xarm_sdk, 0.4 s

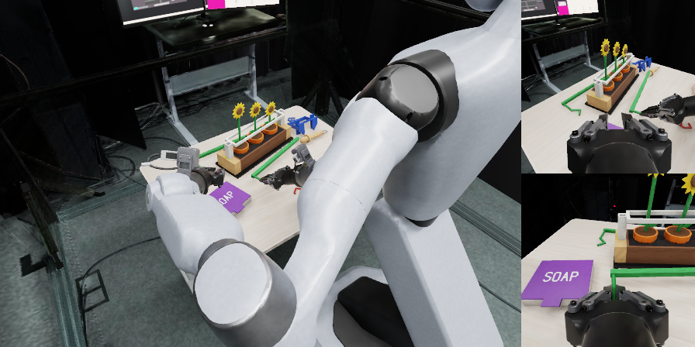R 415 168 66, 79 24 -57, 30 -95 0, 8. L 389 330 212, 59 -63 -51, -73 -69 0, 24. Camera -252 611 825, 62 -41 -67, -56 -83 -1
right.set_servo_cartesian([414.5, 167.6, 66.2, 179.9, -55.4, 17.4])
right.set_gripper_position(72)
left.set_servo_cartesian([389.0, 330.3, 211.9, 179.7, -59.3, -46.4])
left.set_gripper_position(230)

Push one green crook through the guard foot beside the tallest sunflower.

right.set_servo_cartesian([401.4, 169.8, 134.8, 201.7, -53.7, -0.5])
right.set_gripper_position(0)
left.set_servo_cartesian([389.1, 330.3, 211.9, 179.8, -59.3, -46.4])
left.set_gripper_position(239)
